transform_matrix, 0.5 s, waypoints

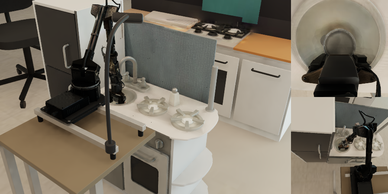R 231 79 -13, -1 0 -100, 4 -100 0, 54. Camera -673 -779 732, 69 52 -50, 60 -80 0
matrix: 0.999 0.044 -0.010 0.231 0.044 -0.999 -0.004 0.079 -0.010 0.004 -1.000 -0.013; gripper: 0.054

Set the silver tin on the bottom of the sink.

matrix: 0.999 0.040 -0.001 0.233 0.040 -0.999 -0.001 0.080 -0.001 0.001 -1.000 -0.027; gripper: 0.043
